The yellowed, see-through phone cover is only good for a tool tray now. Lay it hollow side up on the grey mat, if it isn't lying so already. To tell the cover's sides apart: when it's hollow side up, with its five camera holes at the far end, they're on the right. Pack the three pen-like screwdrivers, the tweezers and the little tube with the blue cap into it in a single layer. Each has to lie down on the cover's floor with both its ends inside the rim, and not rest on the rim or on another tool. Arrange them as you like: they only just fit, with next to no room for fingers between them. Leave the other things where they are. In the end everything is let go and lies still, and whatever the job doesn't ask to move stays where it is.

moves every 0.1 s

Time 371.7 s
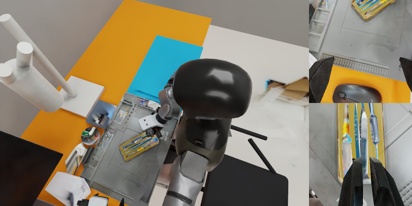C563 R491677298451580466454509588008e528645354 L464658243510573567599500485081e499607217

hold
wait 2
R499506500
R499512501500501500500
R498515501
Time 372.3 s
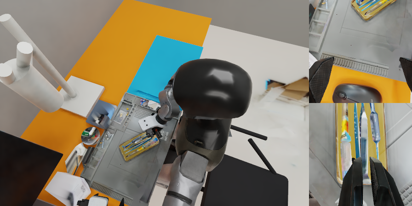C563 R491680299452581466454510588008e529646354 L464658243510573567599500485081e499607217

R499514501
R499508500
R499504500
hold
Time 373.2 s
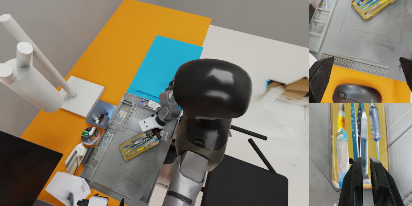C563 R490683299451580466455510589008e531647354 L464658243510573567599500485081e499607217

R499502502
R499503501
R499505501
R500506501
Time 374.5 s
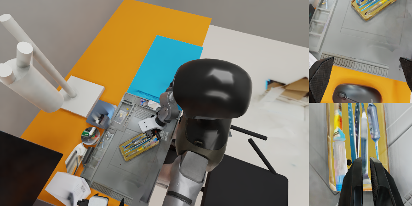C563 R490684299450580467456509589008e532648353 L464658243510573567599500485081e499607217

R500501501500501500506
hold
hold
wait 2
R501496499
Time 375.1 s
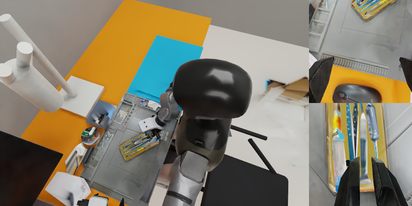C563 R490684299449580467457509590013e532648353 L464658243510573567599500485081e499607217

R501492498
R501483498
R499475498
R497461500498496502500
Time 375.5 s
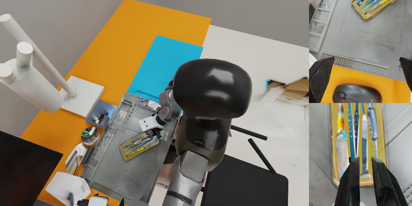C563 R491680299451581468455508589013e530646354 L464658243510573567599500485081e499607217

R498454503497492503500
R499456507497481505531
R500462508495472507531
R500467510495466509540
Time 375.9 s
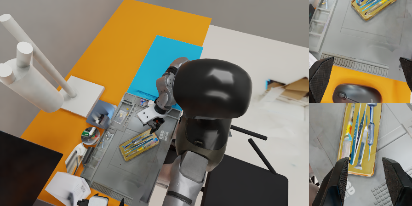C563 R491669302456579458439508579040e526637360 L464658243510573567599500485081e499607217

R497467512496465512527e514474518
R495470513497470512530e513478514
R493474513498475512519
R492481505498485509510
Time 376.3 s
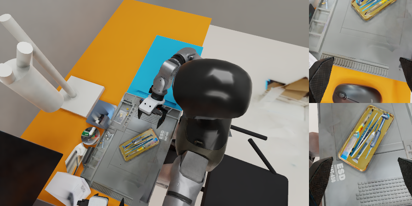C563 R492660307470573439413505549081e531629366 L464658243510573567599500485081e499607217

R492487502499493507500
R494491498499498504500
R494492499499500504500
R494493499499500504500
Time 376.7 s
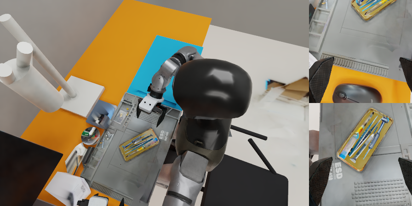C563 R491659307471572437411503545082e532628367 L464658243510573567599500485081e499607217

R494493499499500504500
R496495499
R497497500
R498498500
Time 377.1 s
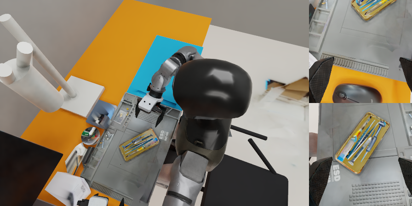C563 R490658306469571437411501545082e532628367 L464658243510573567599500485081e499607217

hold
hold
hold
hold
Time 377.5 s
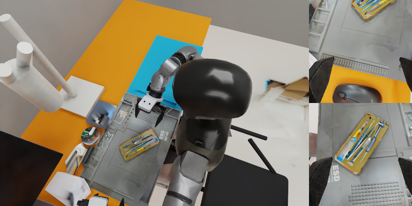C563 R490657306469571437411500545082e532628367 L464658243510573567599500485081e499607217

hold
hold
hold
hold
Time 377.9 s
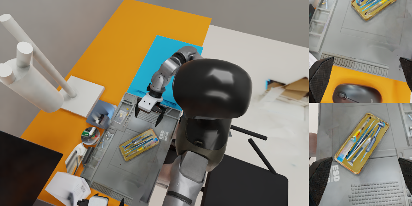C563 R490657306469571437411500545082e532628367 L464658243510573567599500485081e499607217

hold
hold
hold
hold
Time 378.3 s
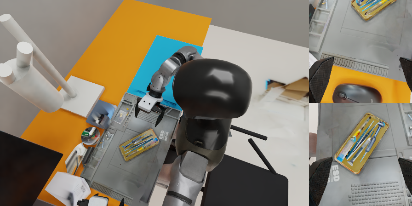C563 R490657307469571437411501545082e532628367 L464658243510573567599500485081e499607217

done
